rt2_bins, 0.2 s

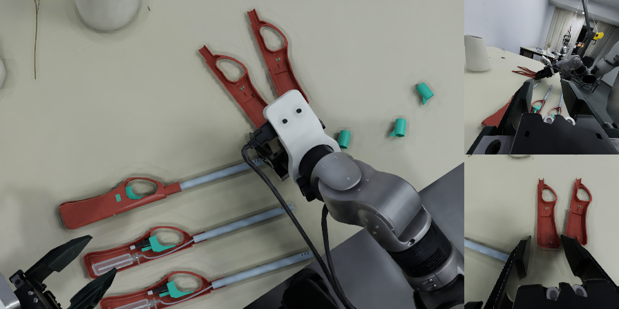R 320 -173 10, 76 5 -64, 7 -100 0, 45. L 273 82 139, 15 -99 6, -96 -13 26, 43. Camera 157 -11 827, 19 -12 -97, -54 -84 0

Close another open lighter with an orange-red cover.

0 128 128 128 128 129 126 193 128 128 128 128 128 128 119
